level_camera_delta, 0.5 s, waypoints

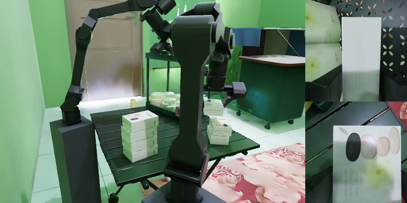R 211 246 707, 6 94 34, 98 0 -19, 58. L 106 72 962, 62 74 26, -58 65 -48, 31. Camera 373, 0 31 95, 100 0 0

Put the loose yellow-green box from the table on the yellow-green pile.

R534522498503492500494 L500498501500500499495
